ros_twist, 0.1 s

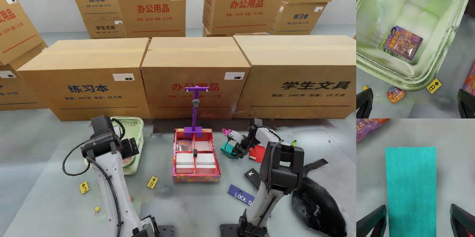R 388 -257 52, 23 27 -94, 79 -62 1, 76. L 249 312 275, 42 17 -89, 39 -92 1, 97. Camera -71 69 822, 68 1 -73, -1 -100 -2

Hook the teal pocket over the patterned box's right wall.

right_twist: {linear: {x: 0.000, y: 0.008, z: -0.030}, angular: {x: 0.00, y: 0.00, z: 0.00}}
right_gripper: {position: 0.075}
left_twist: {linear: {x: 0.000, y: 0.000, z: 0.000}, angular: {x: 0.00, y: 0.00, z: 0.00}}
left_gripper: {position: 0.098}
